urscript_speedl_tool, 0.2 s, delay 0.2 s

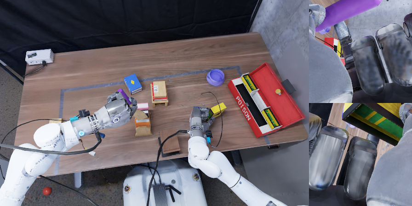R 277 956 402, 85 28 44, 45 4 -89, 27, tips -52 -147 238, -49 -184 239, -25 -147 137, -3 -149 134, 15 -155 126. L -105 698 350, 5 41 91, 89 -43 14, 13, tips -66 156 224, -70 181 226, -35 153 129, -16 156 127, 5 164 120. Camera 1038, 0 90 44, 100 0 0

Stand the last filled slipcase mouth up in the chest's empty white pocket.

speedl(in_tool([0.051, 0.013, 0.046, -0.26, -0.21, 0.42]), a=5) # right
rq_move(255) # right
set_thumb([0.000, 0.000, 0.000]) # right
set_index([0.000, 0.000, 0.000]) # right
set_middle([0.000, 0.000, 0.000]) # right
set_ring([0.000, 0.000, 0.000]) # right
set_little([0.000, 0.000, 0.000]) # right
speedl(in_tool([-0.073, 0.112, 0.021, 0.28, -0.34, -0.26]), a=5) # left
rq_move(255) # left
set_thumb([0.000, 0.000, 0.000]) # left
set_index([0.000, 0.000, 0.000]) # left
set_middle([0.000, 0.000, 0.000]) # left
set_ring([0.000, 0.000, 0.000]) # left
set_little([0.000, 0.000, 0.000]) # left
